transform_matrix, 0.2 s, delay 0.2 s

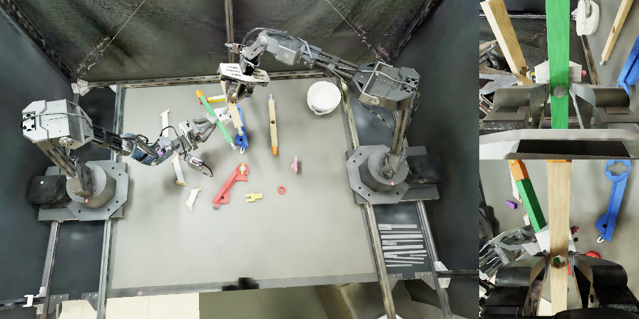R 205 7 212, -24 42 -87, 11 -88 -46, 20. L 167 64 153, 48 -88 -5, -3 5 -100, 20. Camera -283 1 1022, 34 -1 -94, -5 -100 -1
right matrix: 0.963 0.114 -0.243 0.205 0.211 -0.882 0.422 0.007 -0.166 -0.457 -0.874 0.212; gripper: 0.020
left matrix: -0.876 -0.029 0.481 0.167 -0.482 0.046 -0.875 0.064 0.004 -0.999 -0.054 0.153; gripper: 0.020

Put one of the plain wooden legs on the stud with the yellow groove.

right matrix: 0.961 0.109 -0.253 0.201 0.215 -0.871 0.441 0.013 -0.172 -0.478 -0.861 0.205; gripper: 0.000
left matrix: -0.877 -0.029 0.480 0.167 -0.481 0.045 -0.876 0.064 0.004 -0.999 -0.053 0.153; gripper: 0.000
